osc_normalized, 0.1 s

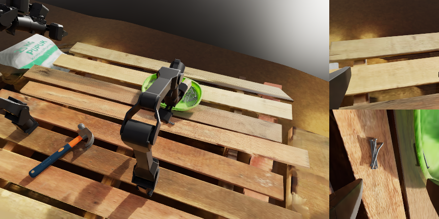R 310 -274 105, 20 1 -98, 98 -6 20, 61. L 354 305 293, 77 -2 -64, -2 -100 1, 86. Camera -173 -462 807, 54 25 -81, 42 -91 0

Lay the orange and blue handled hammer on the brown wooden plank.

[0.009, -0.006, 0.042, 0.002, -0.038, -0.002, -0.39, 0.000, 0.000, 0.000, 0.000, 0.000, 0.000, -1.00]
